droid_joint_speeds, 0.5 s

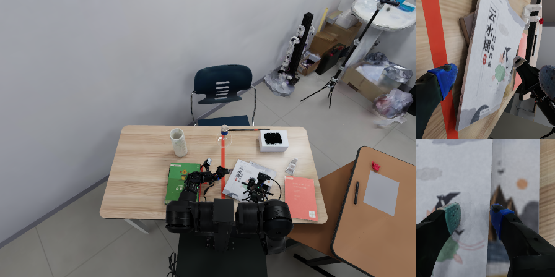R joints -13 9 -9 89 19 -29 -24, 281 -191 46, 67 -21 -71, -36 -93 -6, 30. L joints -18 -5 12 49 -69 -22 54, 316 -15 68, 31 -85 -43, -4 -47 88, 86. Camera -174 41 1218, 53 3 -85, 3 -100 -2

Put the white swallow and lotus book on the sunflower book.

[0.00, 0.00, 0.00, 0.00, 0.00, 0.00, 0.00, 0.68, 0.09, 0.02, 0.00, 0.07, 0.03, 0.02, -0.09, 0.08]
